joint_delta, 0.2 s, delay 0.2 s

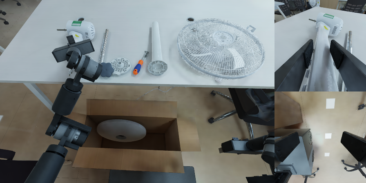R joints 134 -68 62 115 56 -136 -125, 288 -410 527, -2 0 -100, -2 -100 0, 86. L joints -162 -94 122 -63 15 89 -47, 712 417 865, 78 38 -49, 44 -90 0, 34. Camera 179 80 1331, 51 3 -86, 4 -100 -1

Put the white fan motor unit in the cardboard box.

L499503500486499507507466
